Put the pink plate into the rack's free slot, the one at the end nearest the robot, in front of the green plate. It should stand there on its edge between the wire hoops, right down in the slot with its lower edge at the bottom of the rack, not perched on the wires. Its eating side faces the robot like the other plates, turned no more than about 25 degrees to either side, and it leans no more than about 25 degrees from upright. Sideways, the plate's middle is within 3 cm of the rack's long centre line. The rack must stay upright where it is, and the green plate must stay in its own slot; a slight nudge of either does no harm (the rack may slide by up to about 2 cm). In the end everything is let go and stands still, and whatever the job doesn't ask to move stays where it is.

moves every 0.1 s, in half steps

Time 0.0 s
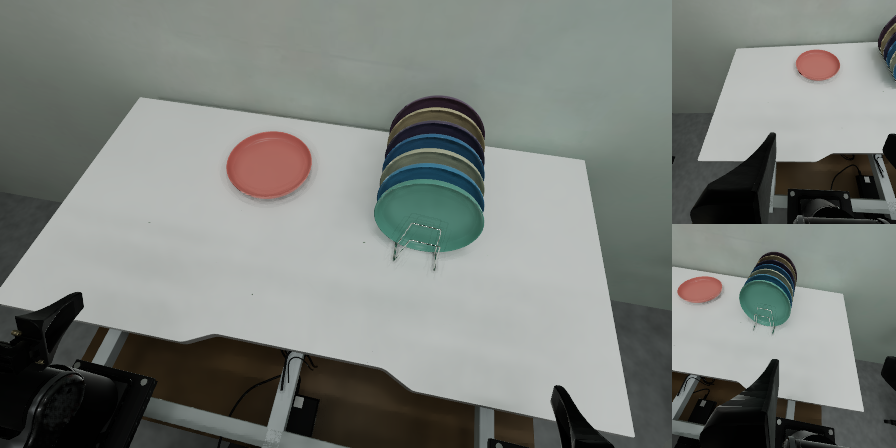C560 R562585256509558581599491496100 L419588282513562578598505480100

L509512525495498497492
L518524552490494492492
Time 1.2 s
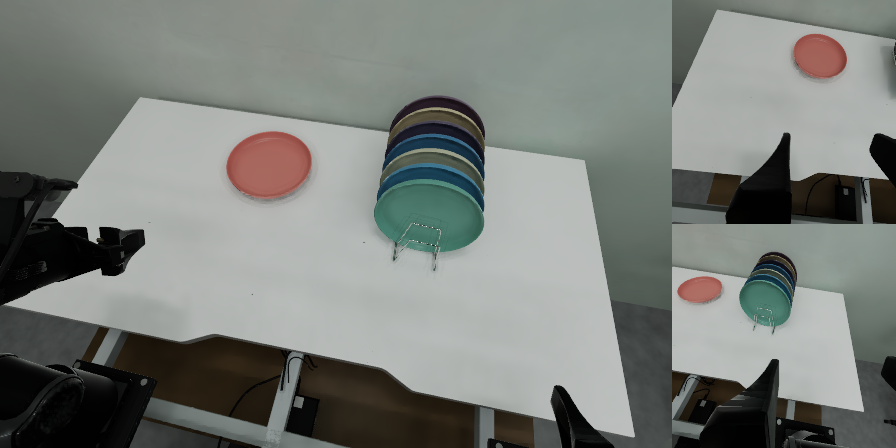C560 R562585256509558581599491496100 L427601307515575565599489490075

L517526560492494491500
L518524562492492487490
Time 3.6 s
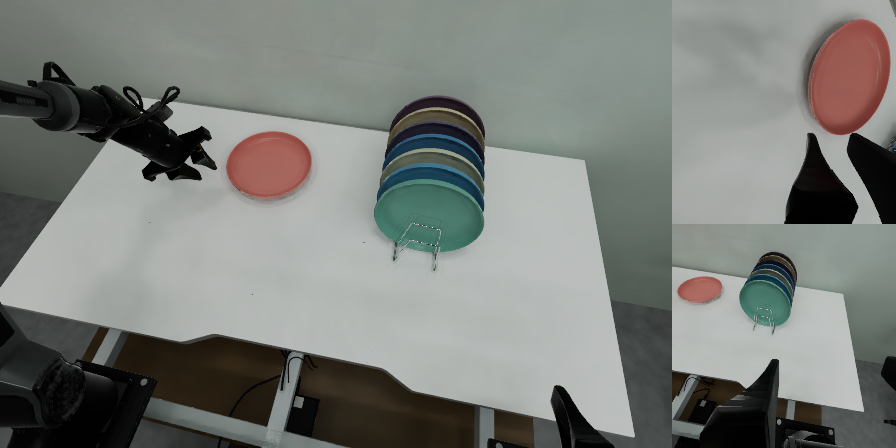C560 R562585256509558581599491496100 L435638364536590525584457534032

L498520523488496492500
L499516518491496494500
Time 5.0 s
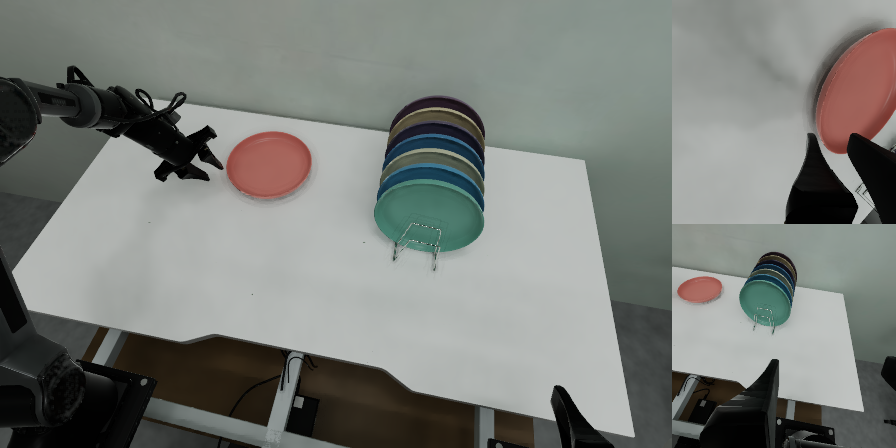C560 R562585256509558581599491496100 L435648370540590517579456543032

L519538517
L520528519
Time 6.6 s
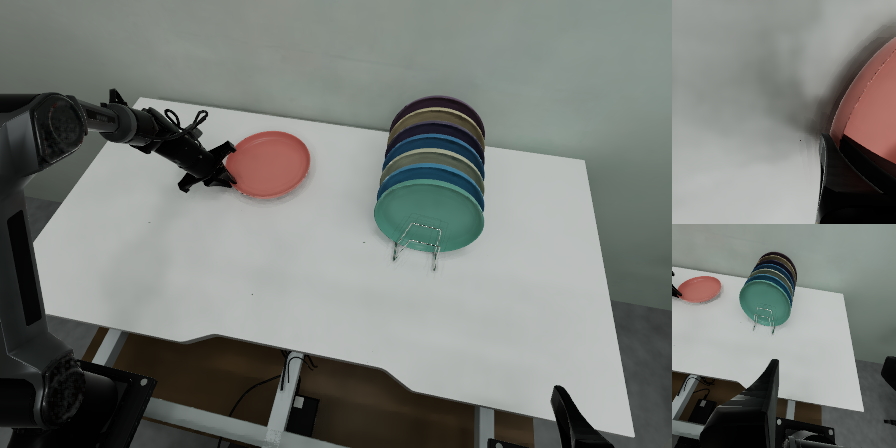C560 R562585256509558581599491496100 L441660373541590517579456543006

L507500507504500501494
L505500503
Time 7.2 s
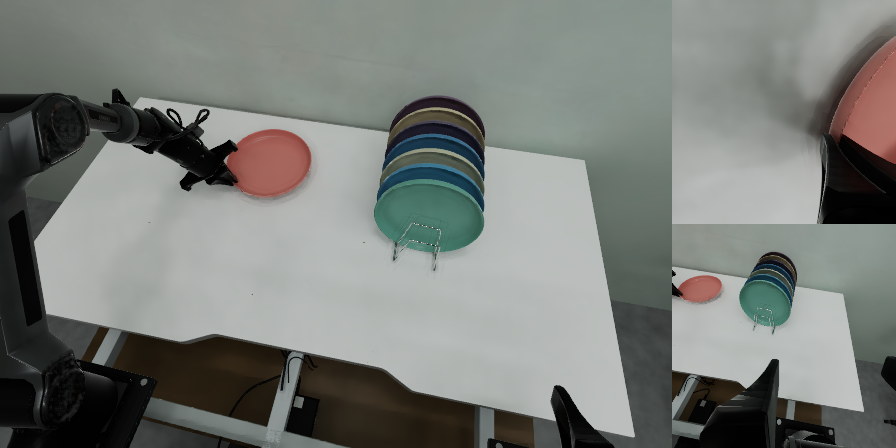C560 R562585256509558581599491496100 L441660374540590519579456542005

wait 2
L499470482502504502496
L498442466507508505496
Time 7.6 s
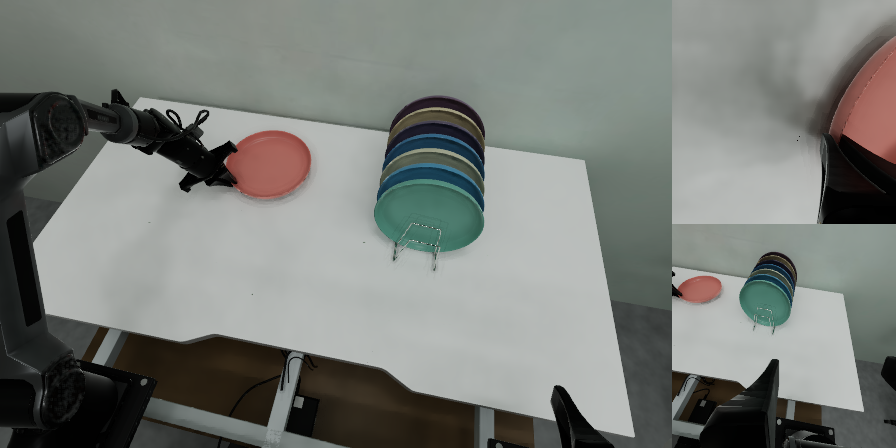C560 R562585256509558581599491496100 L441659372540590518580456541005

L497418452520516510496
L497404452531522514496
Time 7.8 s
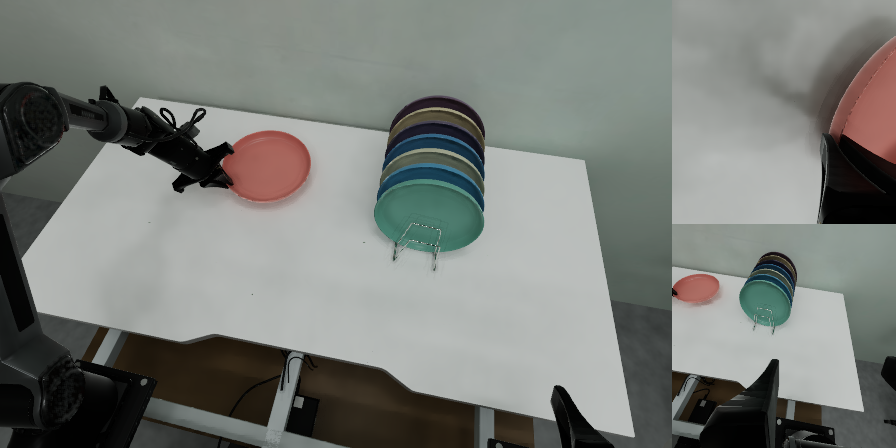C560 R562585256509558581599491496100 L441653367538590521583457535005

L500404447538526517496
L505406442540526517496
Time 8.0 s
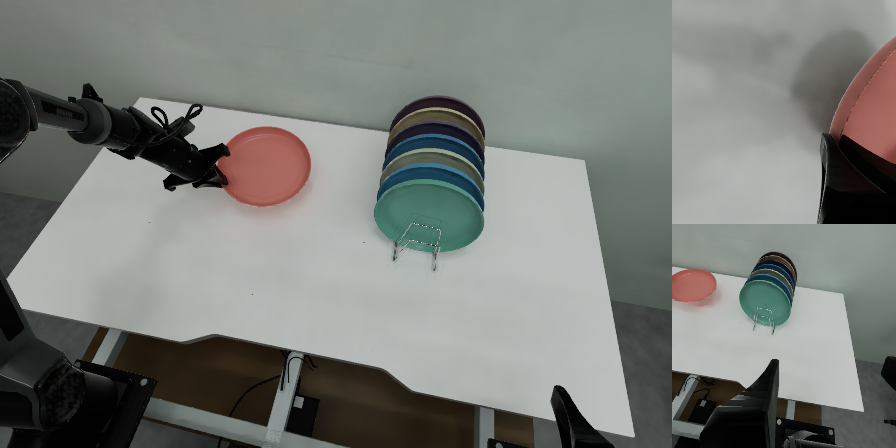C560 R562585256509558581599491496100 L441645362535590527587458524005

L515410438540526517496
L521414439540526517496
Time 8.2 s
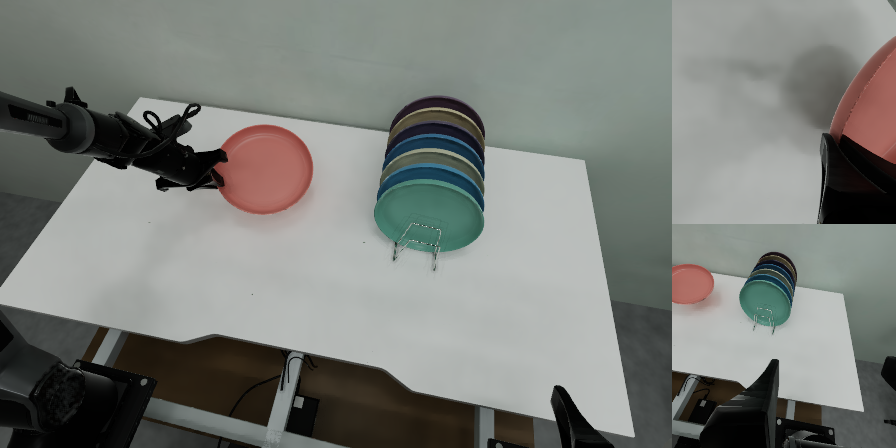C560 R562585256509558581599491496100 L443638356533588534591460513005

L532418441538526517496
L538420444538526517496
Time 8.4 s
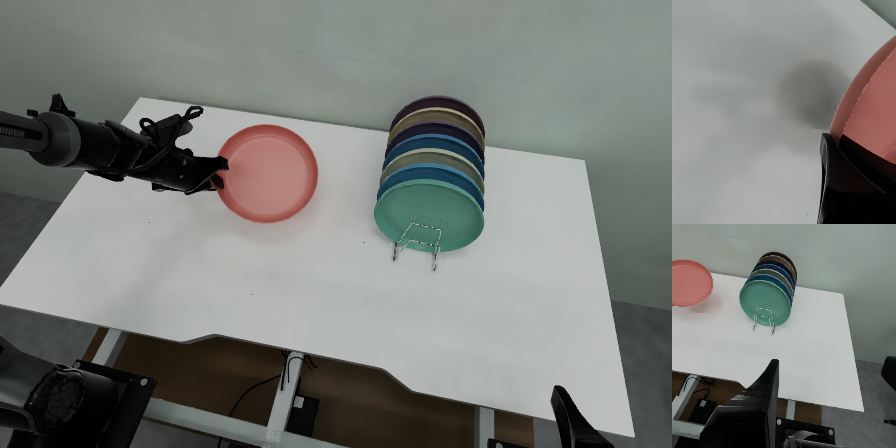C560 R562585256509558581599491496100 L445632351532586540593465502005

L547422446538526517496
L552424450540526517496
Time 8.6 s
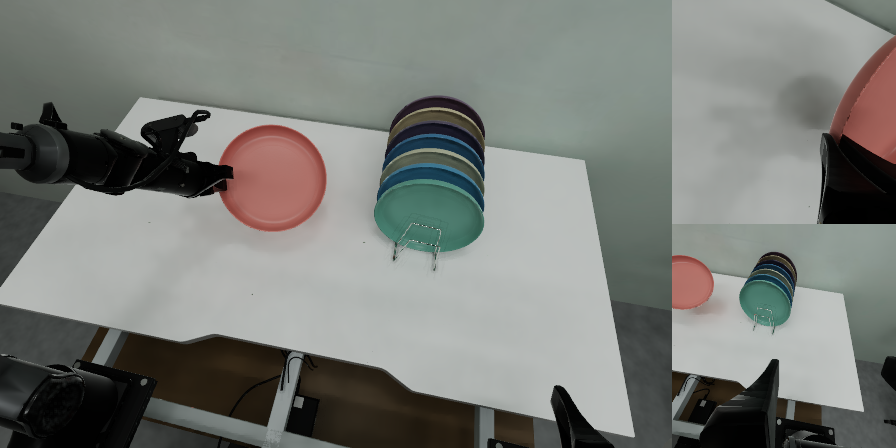C560 R562585256509558581599491496100 L450626346531583546595470490005

L558426452537524515497
L563428456537524515497
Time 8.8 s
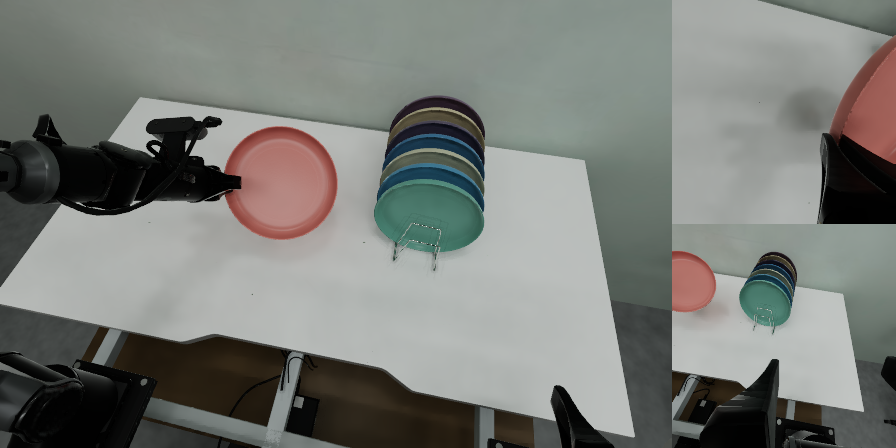C560 R562585256509558581599491496100 L455621341531579553595477479005

L570432458537524515497
L576434461539524515497
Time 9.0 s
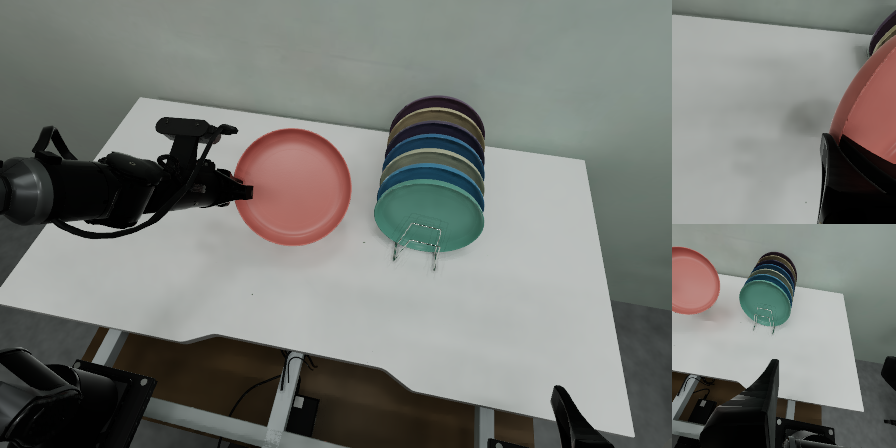C560 R562585256509558581599491496100 L461616337531575558594484470005

L576440470537522513497
L574444474535520512497
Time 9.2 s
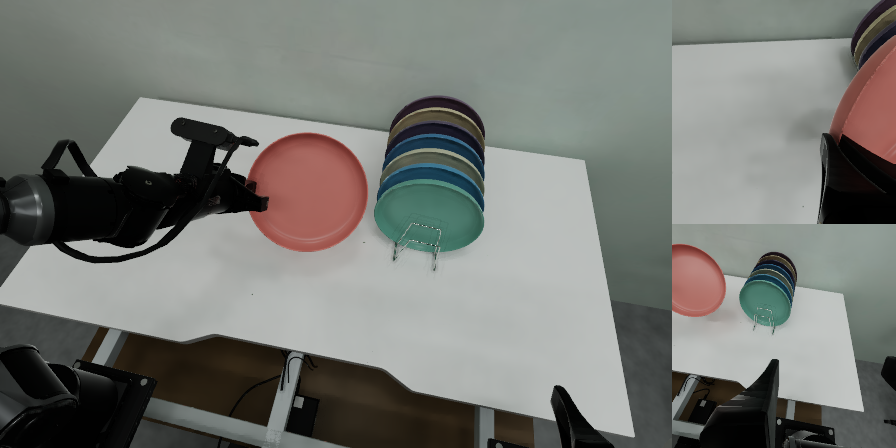C560 R562585256509558581599491496100 L467612334532571563592492462005

L558454483528516509497
L559454487526514509497
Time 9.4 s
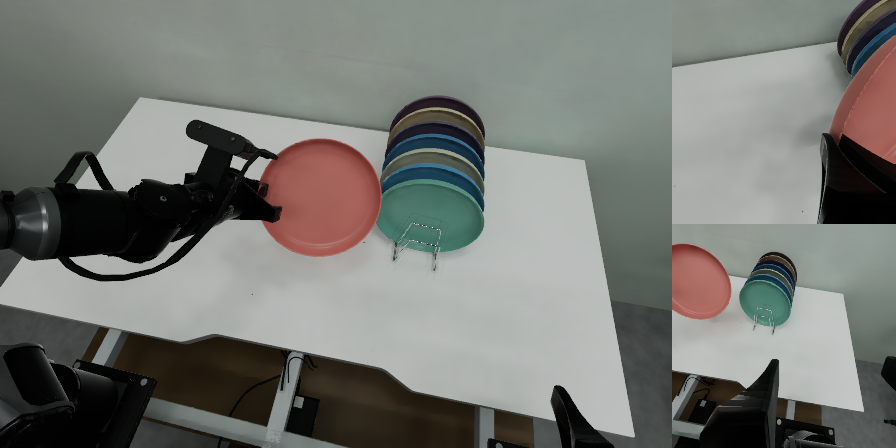C560 R562585256509558581599491496100 L472610331533568566590499456005

L567450489528516509497
L564450492525514505497
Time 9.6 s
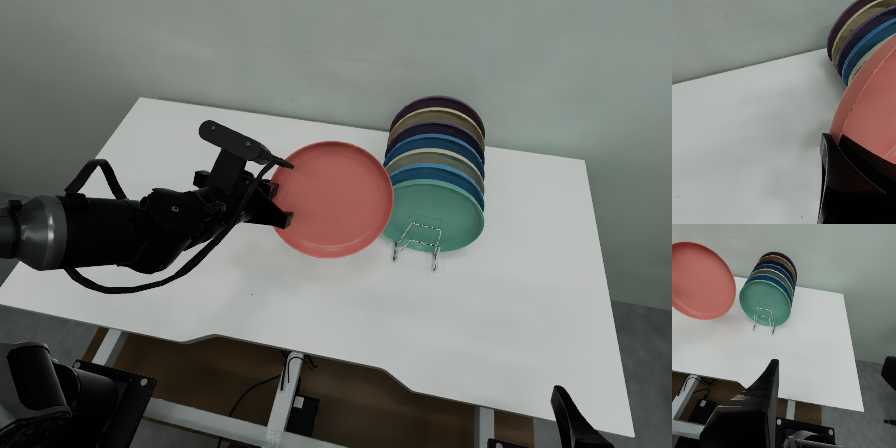C560 R562585256509558581599491496100 L477607330534564569587506451005

L568454493528514507497
L576456494528516507497
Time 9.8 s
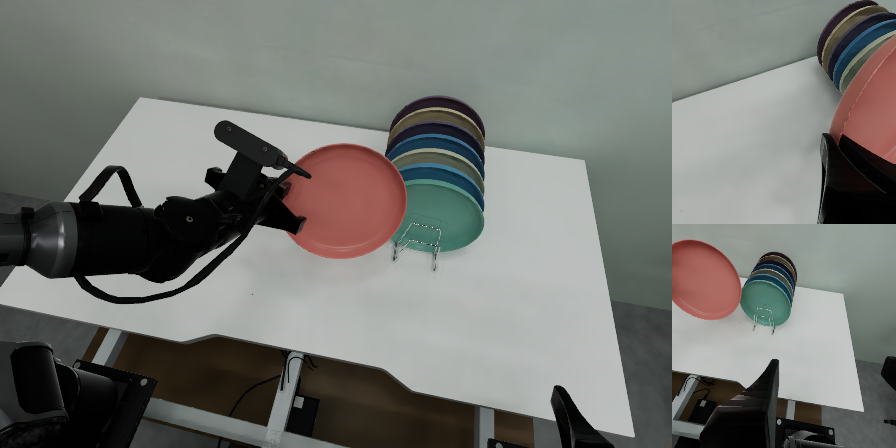C560 R562585256509558581599491496100 L482605328535561571585512448005

L570460495525514505497
L575458496528516507497
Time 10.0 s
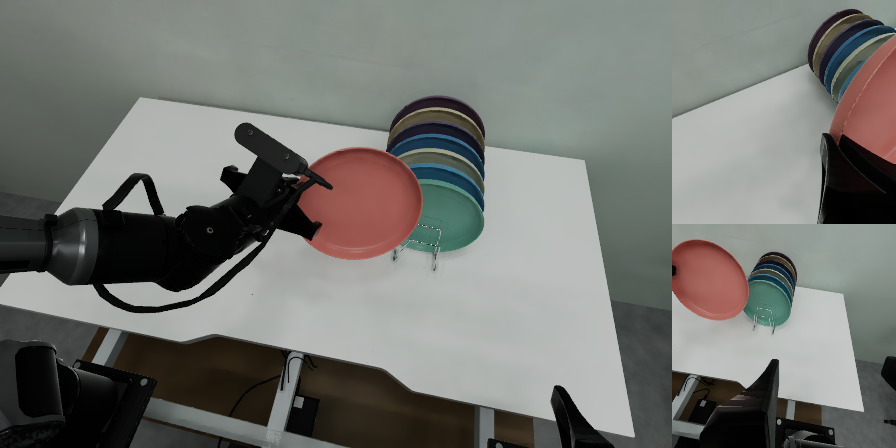C560 R562585256509558581599491496100 L488603327537557573582518445005

L581456497530518509497
L577458498528518507497
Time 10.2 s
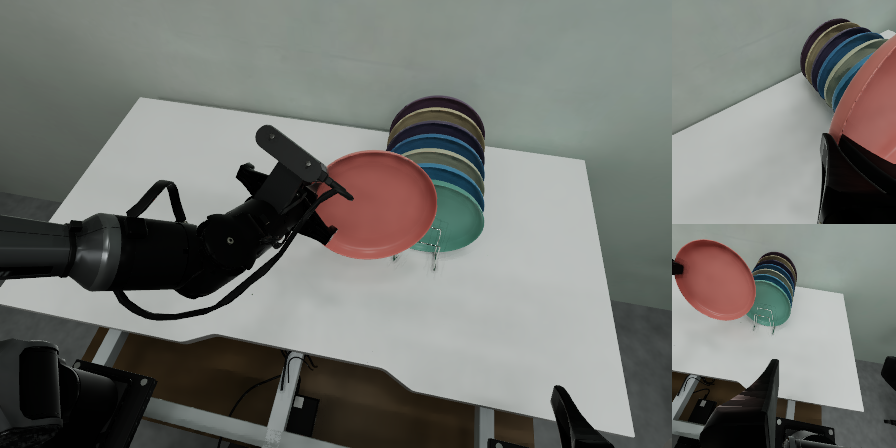C560 R562585256509558581599491496100 L494601326539554575578524442005

L581458497528518507497
L585458496530518507497
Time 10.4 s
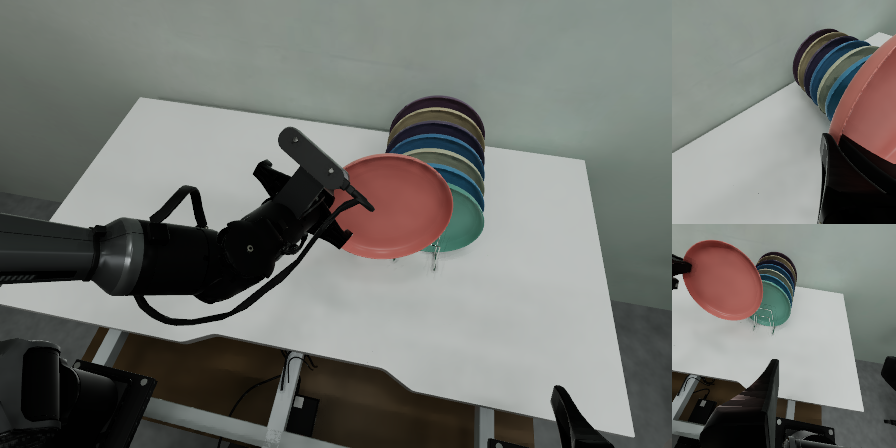C560 R562585256509558581599491496100 L500600326541550576574531440005

L579460497528518507497
L575460500528518507497
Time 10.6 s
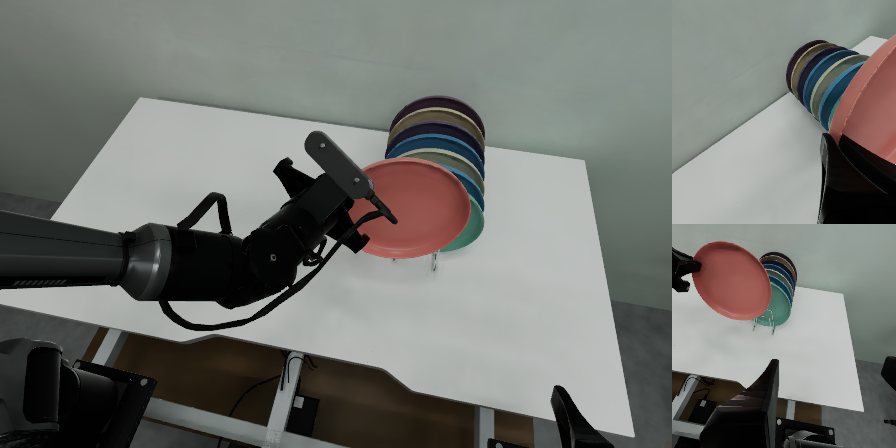C560 R562585256509558581599491496100 L506598325543547577569537438005

L569462501527516505497
L564464502525516503497
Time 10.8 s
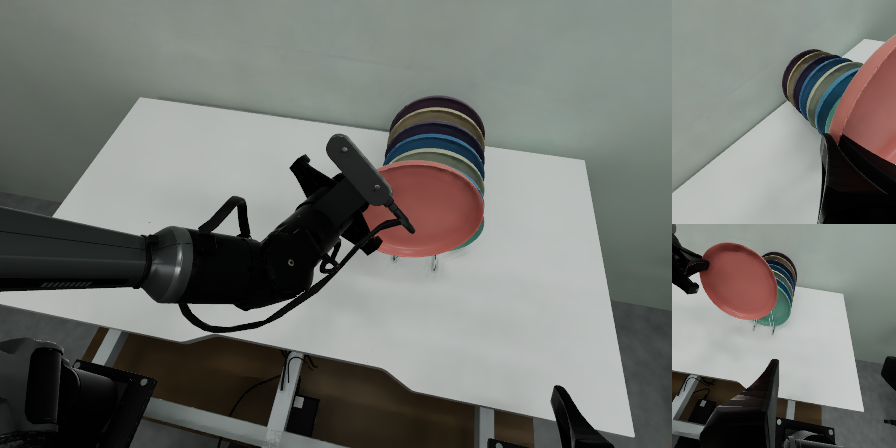C560 R562585256509558581599491496100 L511597324546543578565543438005

L553466502521512502497
L545466502519512503497
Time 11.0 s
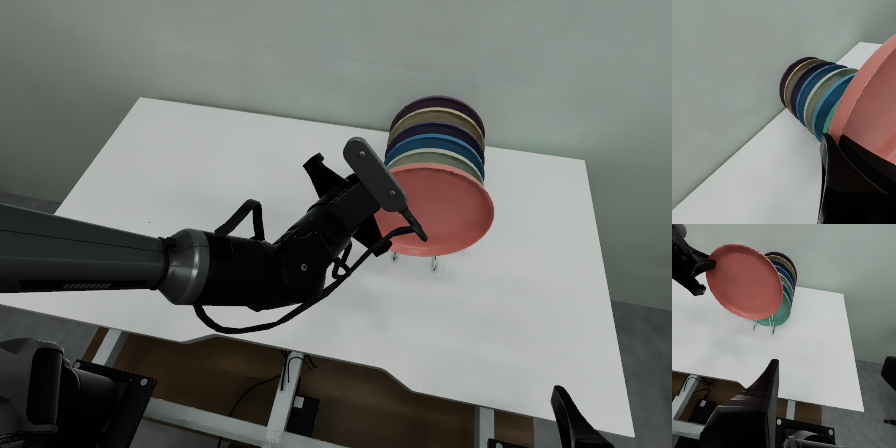C560 R562585256509558581599491496100 L514597324547541578562548437005

L539468503518510501497
L533470504516510499497
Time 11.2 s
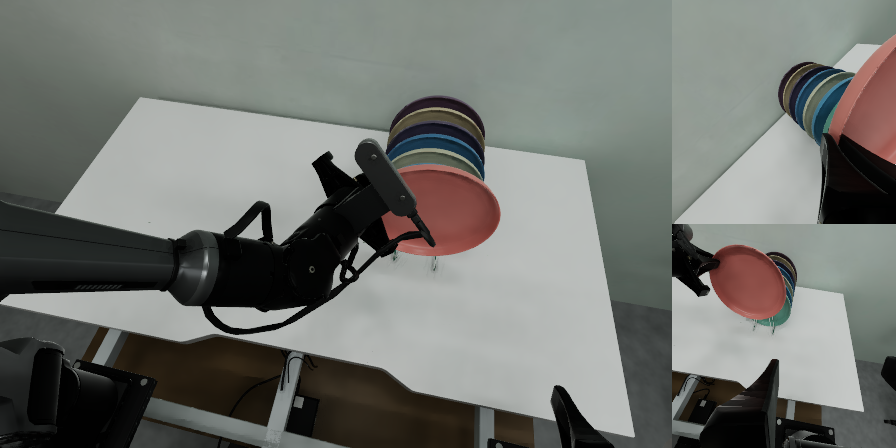C560 R562585256509558581599491496100 L516596324548540578559550437005

L531470504516508499497
L529470503514508497497
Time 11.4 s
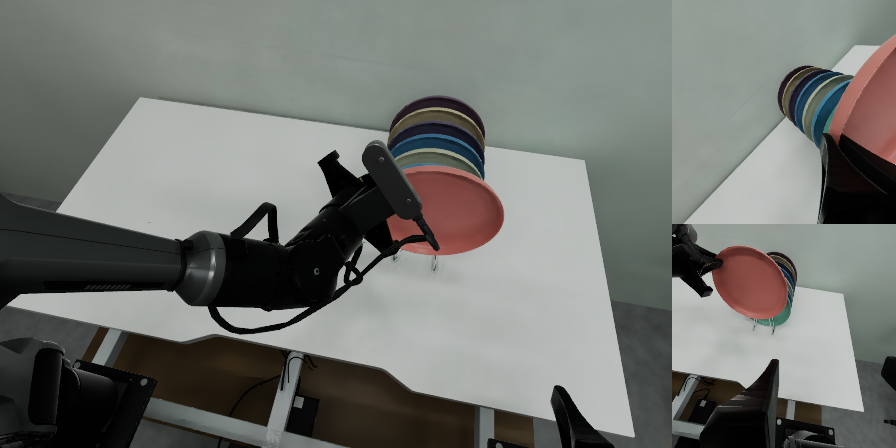C560 R562585256509558581599491496100 L518596324550538578557554437005

L529470503514508497497
L529470503514508497497
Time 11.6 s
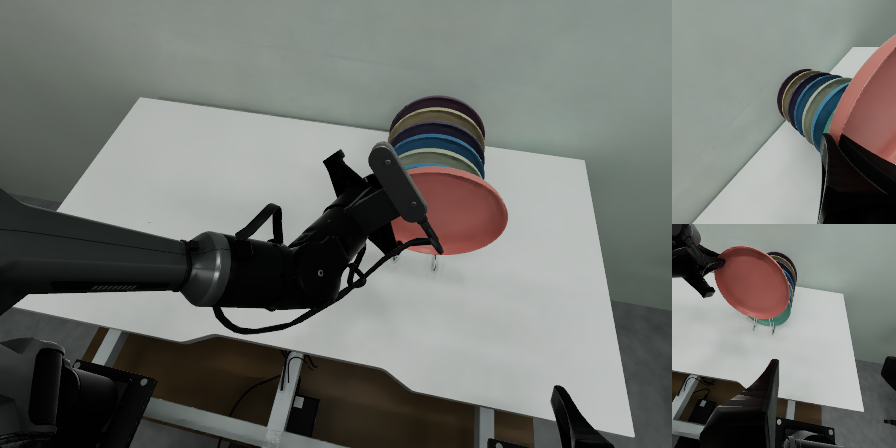C560 R562585256509558581599491496100 L520596324551537578555556438005

L523470504512506498497
L517472505509504496497
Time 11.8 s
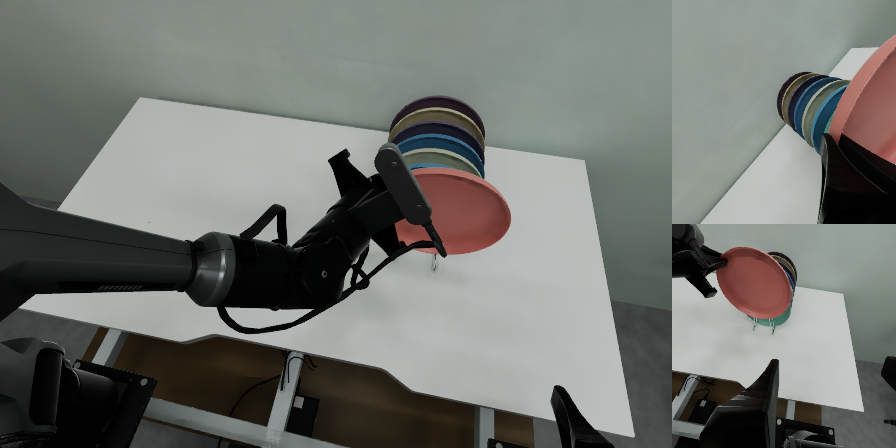C560 R562585256509558581599491496100 L521595324552536578553558438005

L513474504507502495497
L511476504505502493497
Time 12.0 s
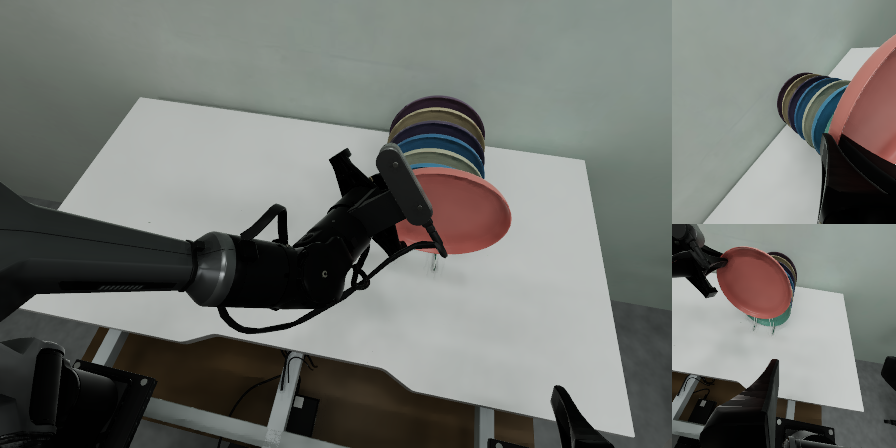C560 R562585256509558581599491496100 L521595324552536578553558438005

L511476504505500493497
L509476504505500493497
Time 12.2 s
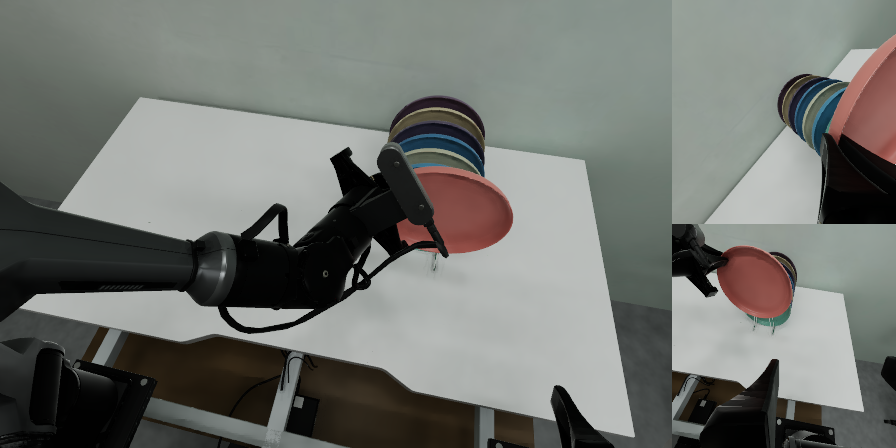C560 R562585256509558581599491496100 L522594324553535578553558438005

L507480505503500493497
L505488503
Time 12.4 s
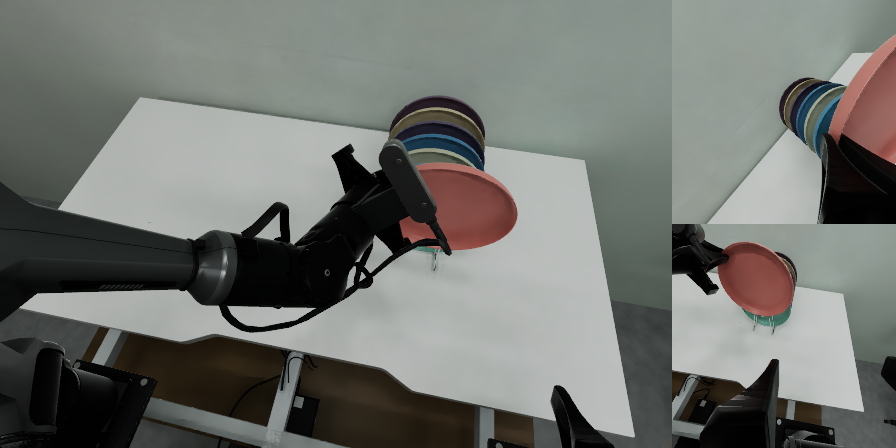C560 R562585256509558581599491496100 L522593324553533578553558439005

L502492502
L500496502
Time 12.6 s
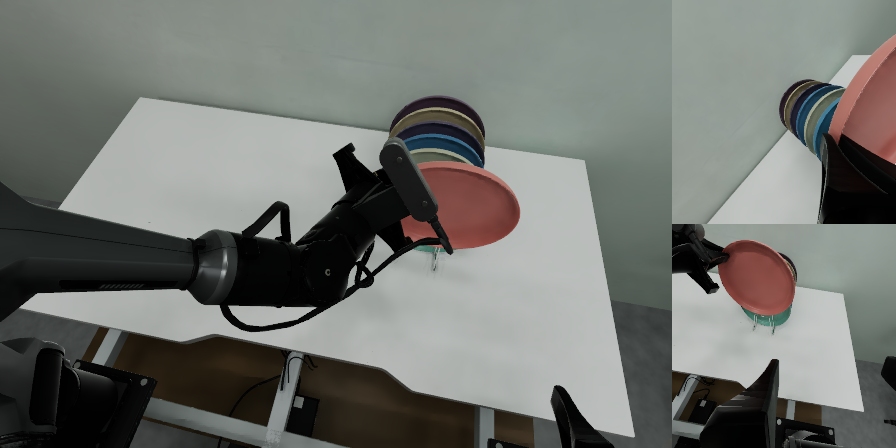C560 R562585256509558581599491496100 L523592324554533578554558439005

hold
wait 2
L500506524
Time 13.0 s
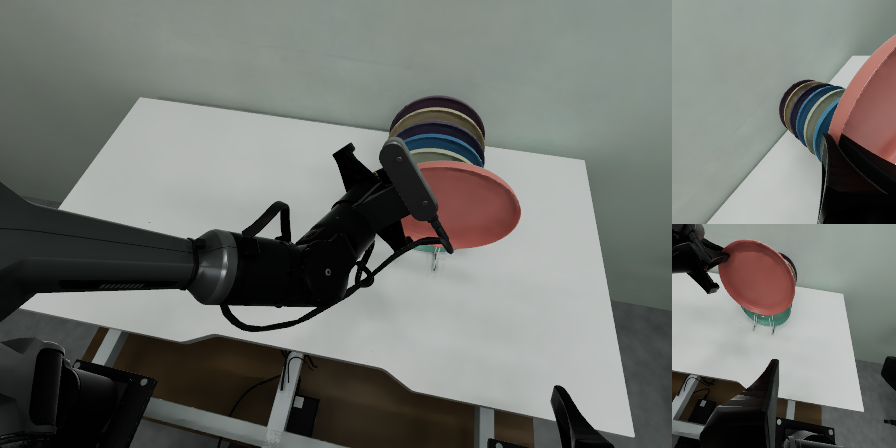C560 R562585256509558581599491496100 L523592324554532578554558439005

L505516546502500500497
L506532544
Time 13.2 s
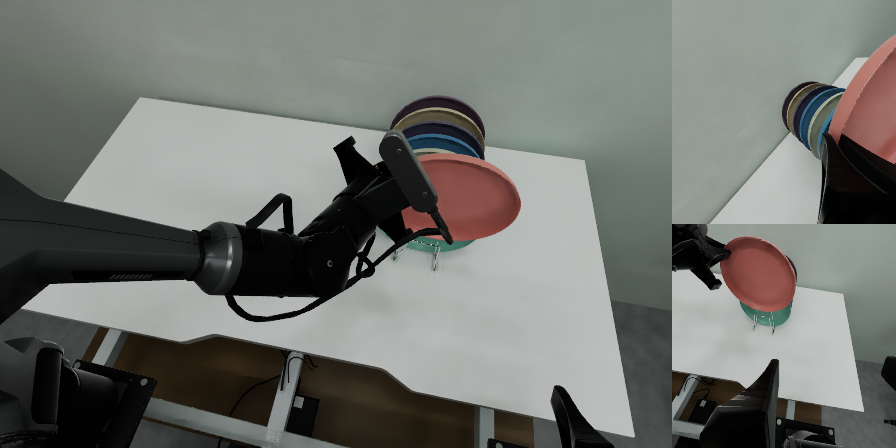C560 R562585256509558581599491496100 L523593328553531579555558440005

L506546529
L504550511
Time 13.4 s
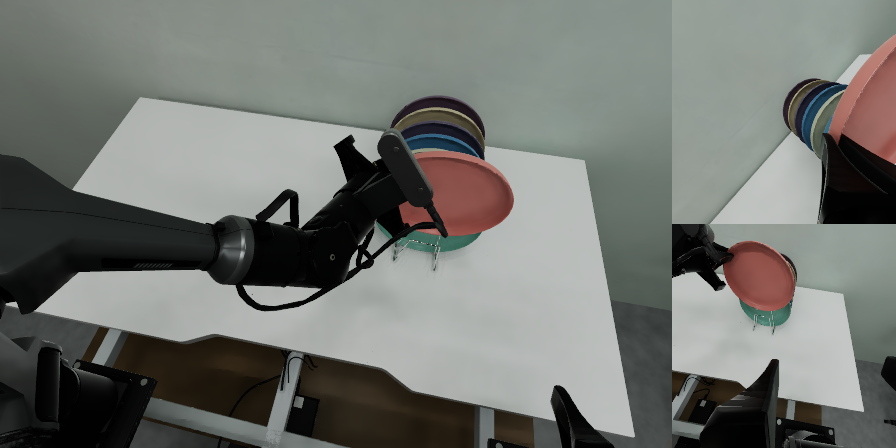C560 R562585256509558581599491496100 L523596331554531579555558440005

L502546502
L495540497
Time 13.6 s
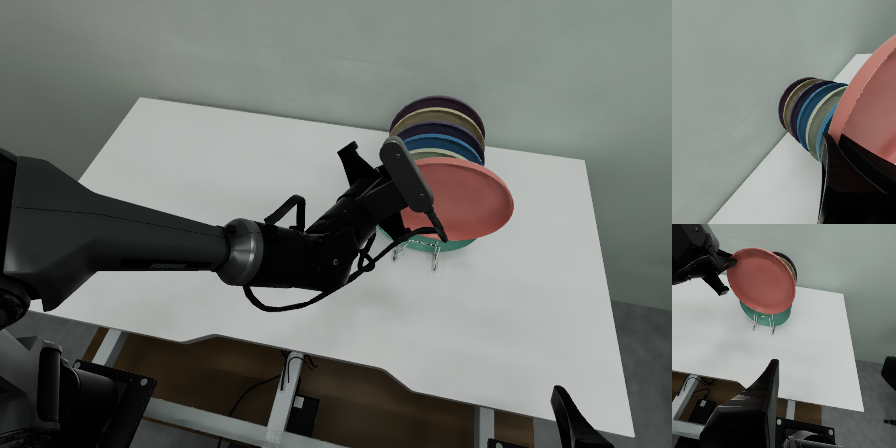C560 R562585256509558581599491496100 L524599331554531578555557439005

L491540494
L489546494
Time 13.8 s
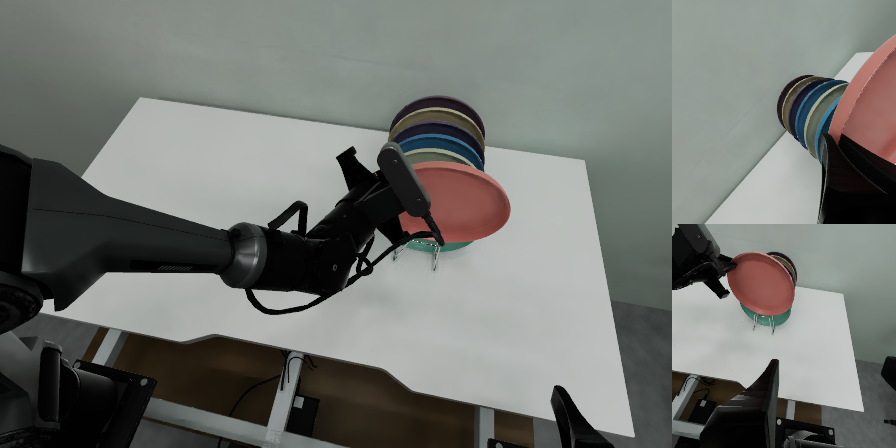C560 R562585256509558581599491496100 L524601331554531578555557439005

L493550493
L495564495
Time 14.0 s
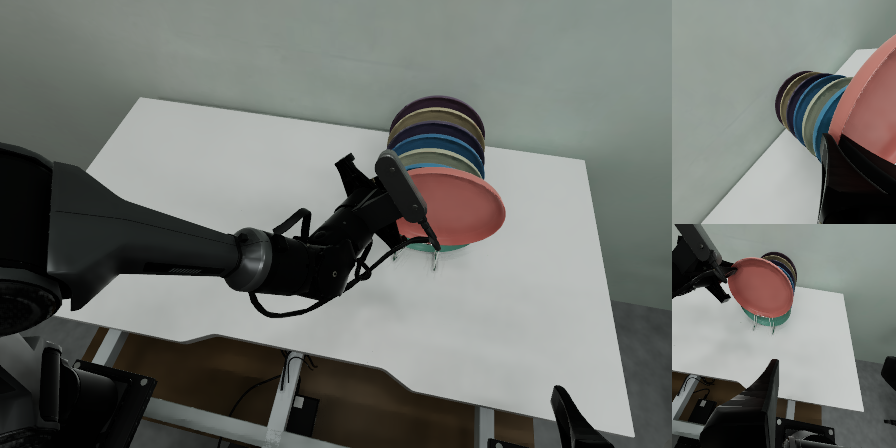C560 R562585256509558581599491496100 L523605331554531578555557439005

L495574495
L495558495
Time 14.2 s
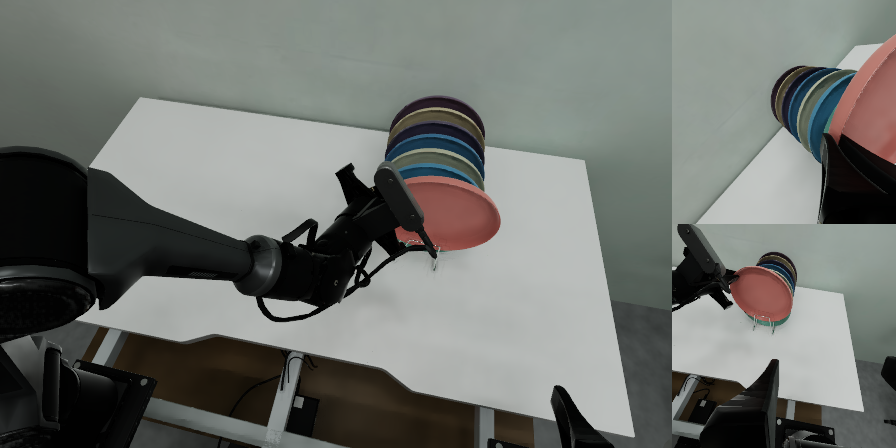C560 R562585256509558581599491496100 L524610330554531578555557439005

L493554497
L494548499
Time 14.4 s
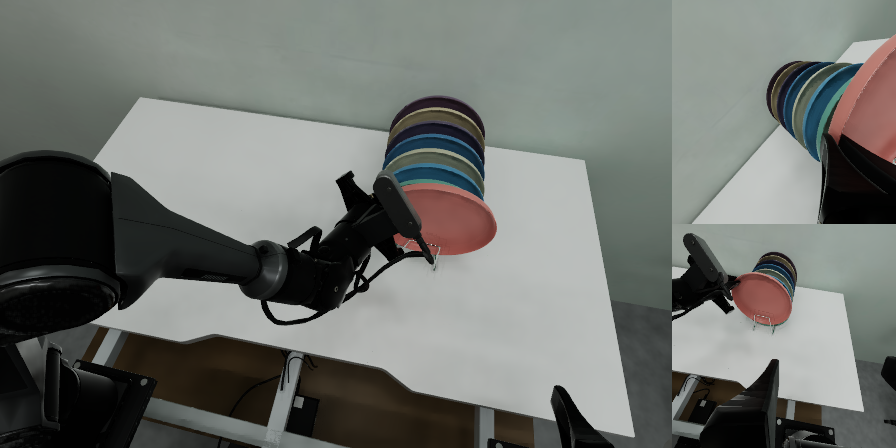C560 R562585256509558581599491496100 L524613330554531578555557439005

L494548499
L492542500
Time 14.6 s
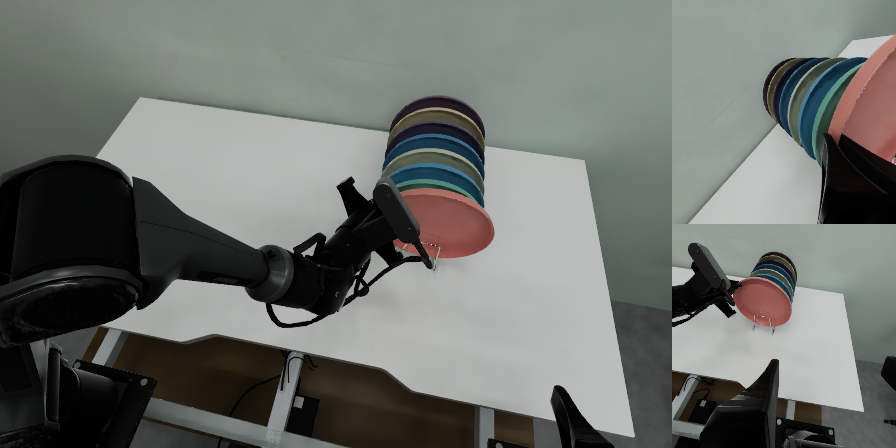C560 R562585256509558581599491496100 L524616330554531578555557439005

L490536500
L490532500
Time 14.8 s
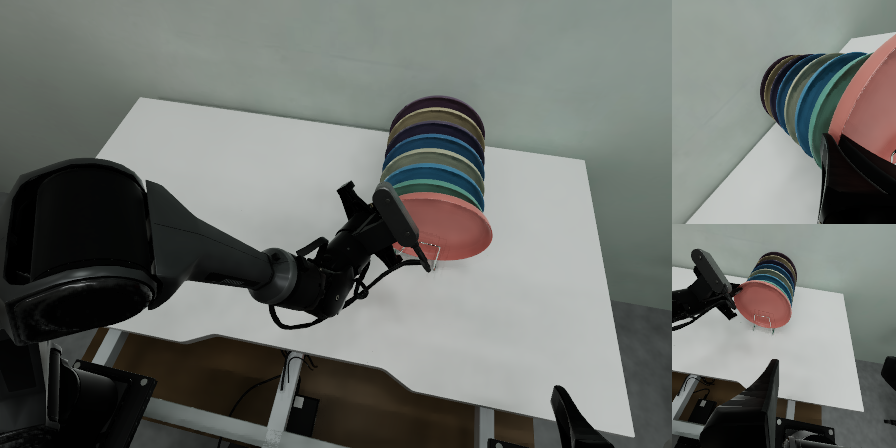C560 R562585256509558581599491496100 L524618330554531578555557439005

L488530502
L488530502
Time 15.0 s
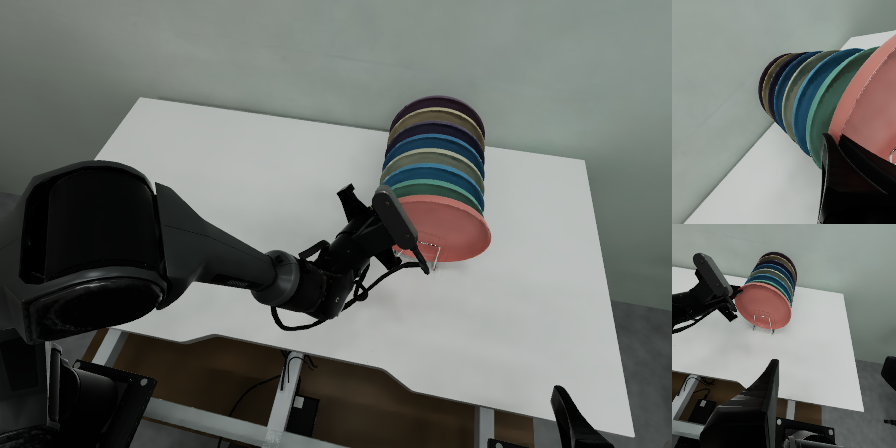C560 R562585256509558581599491496100 L524620330555531578554557439004

L488522502
L488522502
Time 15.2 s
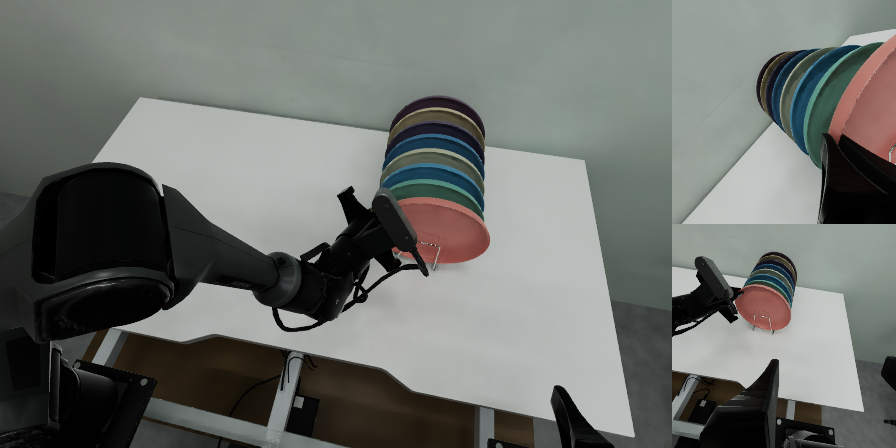C560 R562585256509558581599491496100 L524621330555531578554557439004

L488524502
L488520500
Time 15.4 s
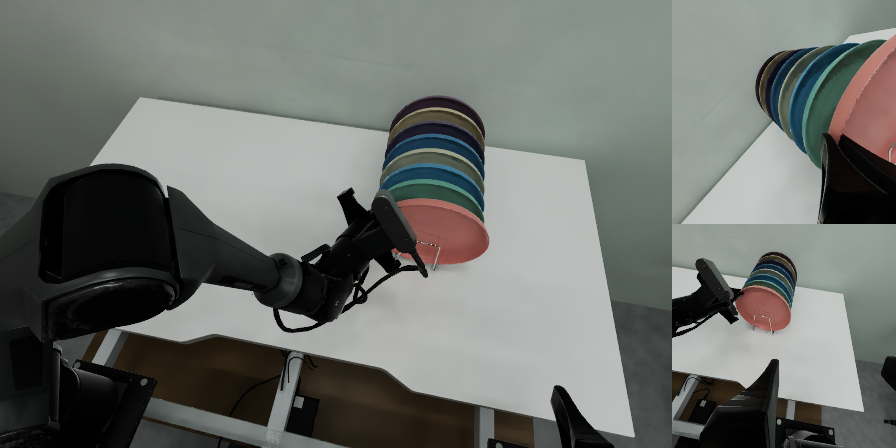C560 R562585256509558581599491496100 L524622330555531578554557439004

L490516500
L488512502
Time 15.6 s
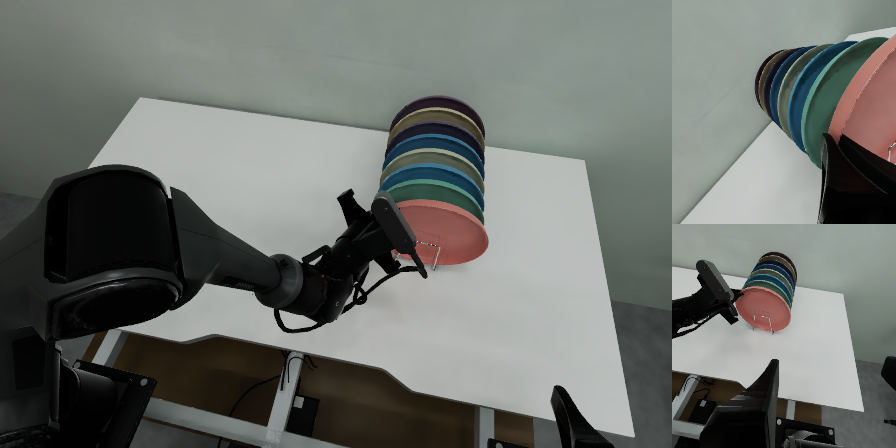C560 R562585256509558581599491496100 L524623330555531578554557439004

L488510502
L488510502
L490510502
L490510502
